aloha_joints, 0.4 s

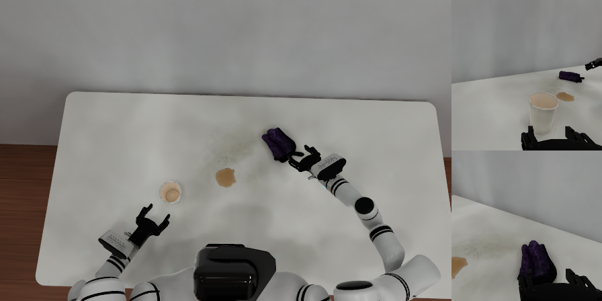R joints 11 88 -122 -69 118 17 -77, 449 -237 85, 68 43 -59, 53 -85 -1, 62. L joints 19 -92 141 61 -13 49 -13, 245 232 62, 79 -44 -43, -49 -87 0, 61. Camera 61 12 1325, 30 0 -95, 1 -100 0
[0.339, -1.599, 2.465, 1.071, -0.230, 0.856, -0.232, 0.98, 0.184, 1.531, -2.126, -1.205, 2.056, 0.289, -1.336, 1.00]

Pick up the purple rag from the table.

[0.339, -1.599, 2.465, 1.071, -0.230, 0.856, -0.232, 1.00, 0.336, 1.626, -2.108, -0.991, 2.061, 0.332, -1.370, 1.00]
